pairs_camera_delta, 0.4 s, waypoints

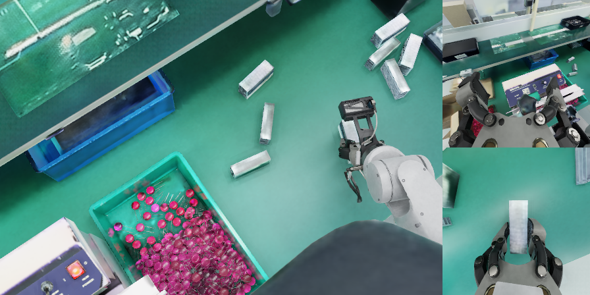R 300 -15 1063, -9 -29 95, 98 -19 4, 35. L -437 295 487, -25 -80 54, 97 -25 9, 121. Camera 1060, 0 -31 -95

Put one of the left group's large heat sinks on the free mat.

R: position x=+18 y=+2 z=+3 rotation rx=+0.4 ry=+4.7 rz=+18.1 grip=-18
